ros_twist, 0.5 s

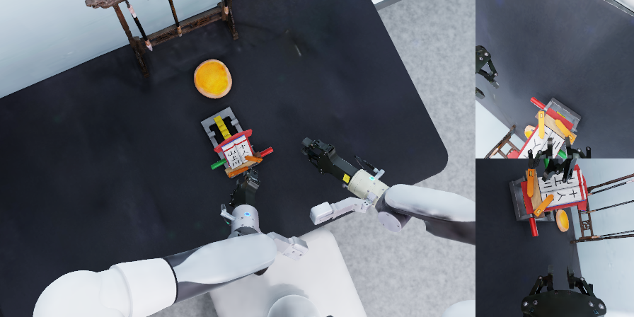R 431 -152 101, 80 49 -35, 47 -15 87, 24. L 408 20 104, 57 -20 -80, -44 75 -50, 21. Camera 332 64 1274, 11 -4 -99, -34 -94 0

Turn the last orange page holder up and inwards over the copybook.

right_twist: {linear: {x: -0.026, y: 0.112, z: -0.015}, angular: {x: 0.00, y: 0.01, z: 0.00}}
right_gripper: {position: 0.023}
left_twist: {linear: {x: -0.011, y: 0.122, z: 0.004}, angular: {x: -0.20, y: 0.07, z: 0.19}}
left_gripper: {position: 0.021}
